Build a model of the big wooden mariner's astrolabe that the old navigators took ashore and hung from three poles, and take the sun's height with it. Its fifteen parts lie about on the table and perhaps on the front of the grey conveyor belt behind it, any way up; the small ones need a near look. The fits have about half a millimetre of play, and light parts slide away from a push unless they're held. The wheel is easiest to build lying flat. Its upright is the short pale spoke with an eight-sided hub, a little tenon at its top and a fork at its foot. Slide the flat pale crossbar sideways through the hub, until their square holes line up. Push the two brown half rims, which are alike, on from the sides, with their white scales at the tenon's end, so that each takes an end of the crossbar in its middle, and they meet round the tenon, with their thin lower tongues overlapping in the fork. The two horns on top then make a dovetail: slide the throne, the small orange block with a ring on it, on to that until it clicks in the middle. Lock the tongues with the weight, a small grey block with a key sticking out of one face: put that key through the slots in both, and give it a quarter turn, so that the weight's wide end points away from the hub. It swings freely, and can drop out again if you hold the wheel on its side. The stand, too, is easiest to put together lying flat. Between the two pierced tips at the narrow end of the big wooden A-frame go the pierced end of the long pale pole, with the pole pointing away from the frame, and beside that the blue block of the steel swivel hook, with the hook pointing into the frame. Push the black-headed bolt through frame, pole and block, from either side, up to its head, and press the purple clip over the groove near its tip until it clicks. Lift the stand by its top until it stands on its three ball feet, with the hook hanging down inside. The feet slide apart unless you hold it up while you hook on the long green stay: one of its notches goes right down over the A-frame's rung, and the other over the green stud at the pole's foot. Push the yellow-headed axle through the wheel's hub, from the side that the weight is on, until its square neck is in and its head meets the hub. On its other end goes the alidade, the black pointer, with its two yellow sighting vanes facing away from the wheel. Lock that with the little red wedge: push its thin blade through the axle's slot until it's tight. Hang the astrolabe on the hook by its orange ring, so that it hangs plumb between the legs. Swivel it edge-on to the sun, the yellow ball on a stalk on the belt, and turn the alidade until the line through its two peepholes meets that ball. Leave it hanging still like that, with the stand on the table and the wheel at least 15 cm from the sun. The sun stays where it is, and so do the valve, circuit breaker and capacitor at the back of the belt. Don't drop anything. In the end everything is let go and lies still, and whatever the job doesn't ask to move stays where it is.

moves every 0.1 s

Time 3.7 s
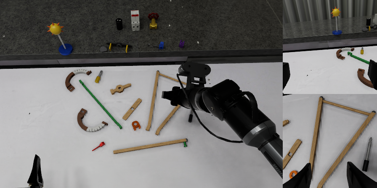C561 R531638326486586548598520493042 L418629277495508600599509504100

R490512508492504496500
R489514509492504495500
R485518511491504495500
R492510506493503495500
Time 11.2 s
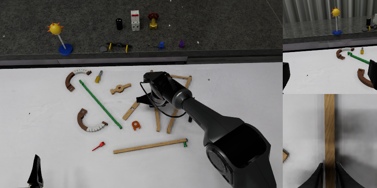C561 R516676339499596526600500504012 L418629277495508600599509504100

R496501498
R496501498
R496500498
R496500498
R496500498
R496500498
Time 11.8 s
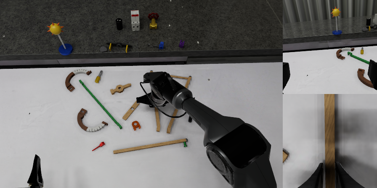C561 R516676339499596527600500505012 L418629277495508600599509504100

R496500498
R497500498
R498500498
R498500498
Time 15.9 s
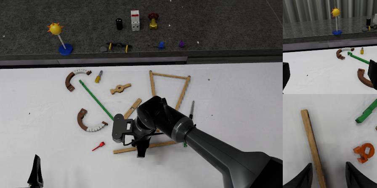C561 R496663299478598501507501600039 L418629277495508600599509504100

R495503486498491502500
R495503487498493502500
R495503488497493502500
R495503487497492502500
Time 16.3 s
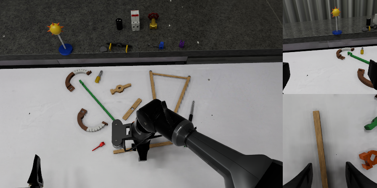C561 R494663296476597499496500600039 L418629277495508600599509504100

R495503487497492502500
R496503487497493501500
R496503488497494501500
R498503490497497501500
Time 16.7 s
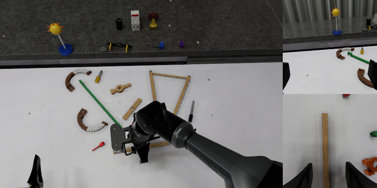C561 R493663294476597498488499599039 L418629277495508600599509504100

R498503491497499501500
R499503493496500501500
R498503493496501501500
R498503494496501501500
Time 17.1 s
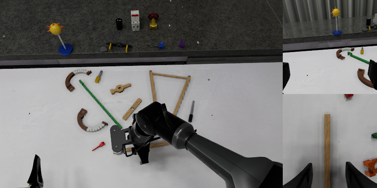C561 R493663294475597497486499599039 L418629277495508600599509504100

R499503494496501500500
R500503495497501500500
R501503496
R501503497
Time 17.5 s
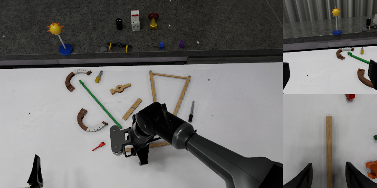C561 R493663293474596496487500599039 L418629277495508600599509504100

R501503498
R501502499
R501502499
R501502499
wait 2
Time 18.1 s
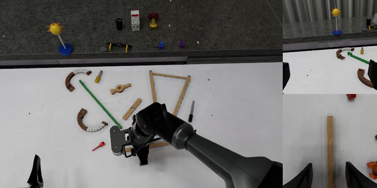C561 R493664293474597496487501599039 L418629277495508600599509504100

hold
hold
R499506500500500500487
R497512501500500500487
R496518501500500500493
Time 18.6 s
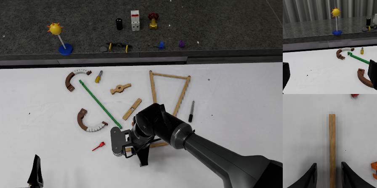C561 R493666292476597494488503599027 L418629277495508600599509504100

R494519502
R493518502
R493513502
R494510502
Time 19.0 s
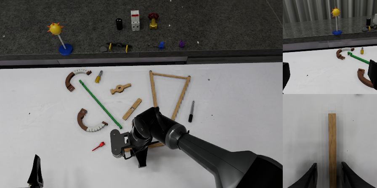C561 R492672292476597494488503599027 L418629277495508600599509504100

R494508502
R495507501
R495507501
R495506501
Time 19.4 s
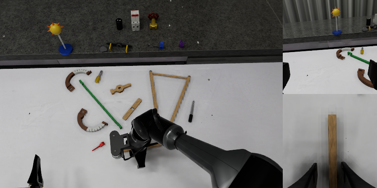C561 R491675292476597494488503599027 L418629277495508600599509504100

R495505501
R496504501
R497502502
R497501502
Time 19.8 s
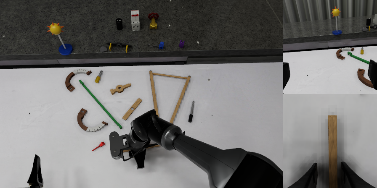C561 R491677292476597494488503599027 L418629277495508600599509504100

R497500502
R497499502
R497499501
R497499502
R498498501502500501474
